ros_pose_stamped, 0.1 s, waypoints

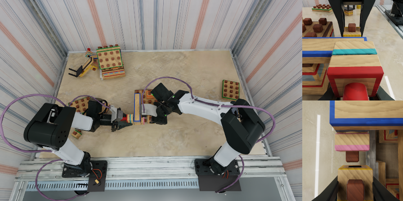R 219 -7 70, 0 48 -88, 100 1 1, 31. L 214 100 64, 2 -97 -24, -100 -2 1, 31. Camera -113 -6 845, 49 0 -87, -2 -100 -1
right_pose: {position: {x: 0.2190, y: -0.0069, z: 0.0701}, orientation: {x: -0.682, y: -0.689, z: -0.176, w: 0.173}}
right_gripper: {position: 0.0309}
left_pose: {position: {x: 0.2139, y: 0.0999, z: 0.0638}, orientation: {x: 0.566, y: -0.549, z: 0.437, w: 0.432}}
left_gripper: {position: 0.0306}

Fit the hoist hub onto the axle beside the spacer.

right_pose: {position: {x: 0.2166, y: -0.0049, z: 0.0710}, orientation: {x: -0.680, y: -0.689, z: -0.178, w: 0.174}}
right_gripper: {position: 0.0000}
left_pose: {position: {x: 0.2145, y: 0.0997, z: 0.0644}, orientation: {x: 0.568, y: -0.548, z: 0.439, w: 0.429}}
left_gripper: {position: 0.0000}
